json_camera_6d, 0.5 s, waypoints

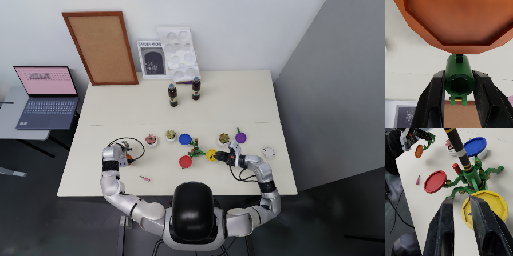R 111 125 908, -89 -13 44, 44 -50 74, 17. L -348 93 1018, -11 -3 99, -98 16 -10, 25. Camera 1030, 1 -44 -90
{"right": {"position": [0.111, 0.125, 0.908], "rotation": [-0.122, -0.855, -0.504, 0.443, -0.502, 0.743], "gripper": 0.017}, "left": {"position": [-0.348, 0.093, 1.018], "rotation": [0.160, 0.986, 0.048, -0.981, 0.164, -0.104], "gripper": 0.025}}

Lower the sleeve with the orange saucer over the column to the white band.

{"right": {"position": [0.110, 0.124, 0.909], "rotation": [-0.122, -0.855, -0.505, 0.442, -0.502, 0.744], "gripper": 0.016}, "left": {"position": [-0.346, 0.090, 1.017], "rotation": [0.158, 0.986, 0.048, -0.983, 0.161, -0.090], "gripper": 0.000}}
